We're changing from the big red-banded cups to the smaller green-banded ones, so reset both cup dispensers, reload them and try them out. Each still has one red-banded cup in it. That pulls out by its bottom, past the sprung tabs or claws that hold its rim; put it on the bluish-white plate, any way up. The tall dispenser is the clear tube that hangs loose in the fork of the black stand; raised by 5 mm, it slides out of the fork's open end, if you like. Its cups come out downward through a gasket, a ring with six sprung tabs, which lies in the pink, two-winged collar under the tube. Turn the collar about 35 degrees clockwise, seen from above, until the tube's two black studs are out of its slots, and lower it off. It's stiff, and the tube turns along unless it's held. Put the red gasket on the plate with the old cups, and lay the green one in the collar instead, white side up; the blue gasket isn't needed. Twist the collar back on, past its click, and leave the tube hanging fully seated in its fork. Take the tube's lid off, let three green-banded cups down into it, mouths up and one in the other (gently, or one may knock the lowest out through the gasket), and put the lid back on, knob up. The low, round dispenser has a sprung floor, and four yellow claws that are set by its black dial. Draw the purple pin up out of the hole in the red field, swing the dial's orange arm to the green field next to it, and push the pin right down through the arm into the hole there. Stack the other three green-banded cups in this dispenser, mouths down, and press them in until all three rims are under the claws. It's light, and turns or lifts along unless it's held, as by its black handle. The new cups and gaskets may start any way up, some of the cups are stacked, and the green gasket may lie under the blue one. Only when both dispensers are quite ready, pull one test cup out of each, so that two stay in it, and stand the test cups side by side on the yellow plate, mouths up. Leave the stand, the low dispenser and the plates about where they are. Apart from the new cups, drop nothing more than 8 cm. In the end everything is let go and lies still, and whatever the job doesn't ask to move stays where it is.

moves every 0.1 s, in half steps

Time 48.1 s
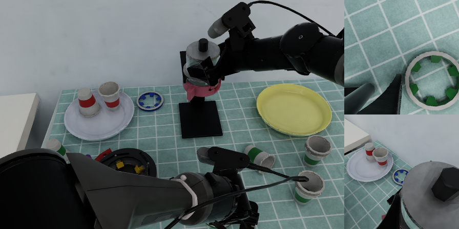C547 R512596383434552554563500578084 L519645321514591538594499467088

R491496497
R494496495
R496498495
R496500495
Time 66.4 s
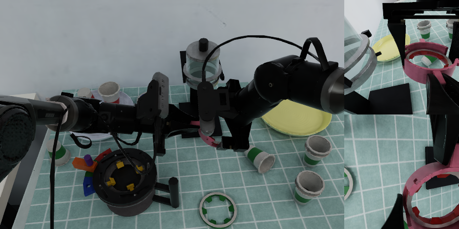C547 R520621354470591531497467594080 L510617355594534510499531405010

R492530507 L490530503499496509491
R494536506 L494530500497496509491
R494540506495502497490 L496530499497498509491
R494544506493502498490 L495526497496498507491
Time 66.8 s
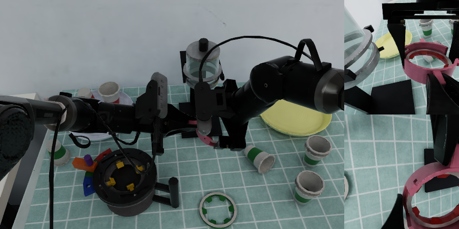C547 R518623356470590531496467594080 L509618356593536512500532405010

R495546504493502496490 L497522497497498505491
R498540501493502498490 L498516494
R500534500495502497490 L500510494
R502528499 L503504495
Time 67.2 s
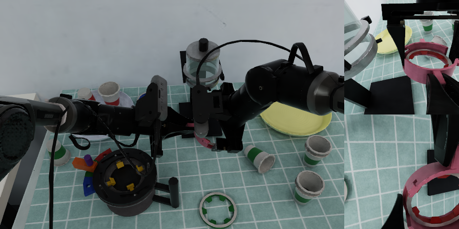C547 R518625356471591529496468595080 L508620356592538513501531405010

R502524499 L503502495
R502524501 L503502497
R502524501 L503502497
R502520501 L503500497
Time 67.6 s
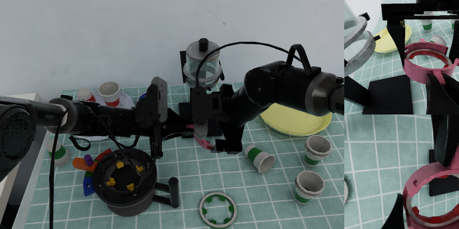C547 R517626356471591529496469595080 L508621356592538513501530405010

R502516501 L503496497
R505512503 L504492499
R506512500498500499494 L508480498498502492491
R509512501498500499494 L515464493496504487491
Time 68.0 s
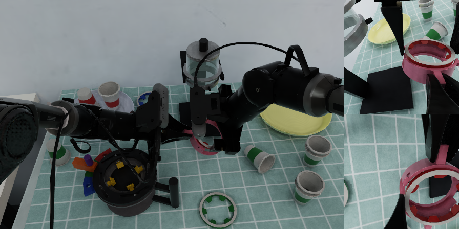C547 R517626356471591529497469595076 L506626356589544514499532405010

R509512501498500499494 L514464491496504487491
R509512501499500498504 L513466494498504488491
R506510500 L513470494501504489491
R504510501 L511476496502504493491
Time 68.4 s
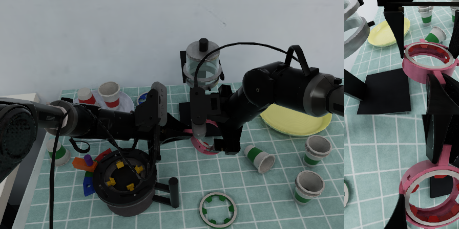C547 R517626355471591529497469595076 L507624356590541513500529404010

R504508501 L510480497503504495491
R504508501 L508484500
R502508499 L506488500
R502506499 L506488500
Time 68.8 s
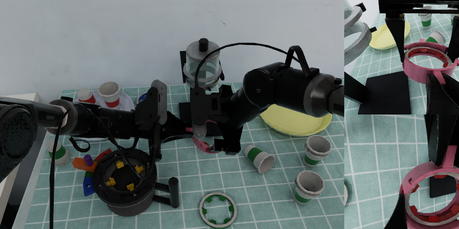C547 R517627356470591529497469595076 L508623355591540512500529404010

R502506499 L504492501
R501506498
R501504498
R501504498
R501504498
R501504498
R501504498
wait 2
R502502499498500499514
